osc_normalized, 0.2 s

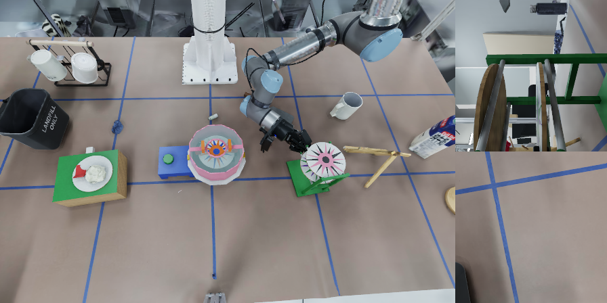R 429 -867 207, -11 -3 -99, -18 -98 4, 87. L 550 361 117, 70 72 0, -1 0 -100, 5. Camera 852 -1 823, -41 6 -91, 6 100 4

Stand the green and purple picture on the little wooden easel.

[0.000, 0.000, 0.000, 0.000, 0.000, 0.000, -0.99, 0.000, 0.000, 0.004, 0.000, 0.000, 0.000, 1.00]
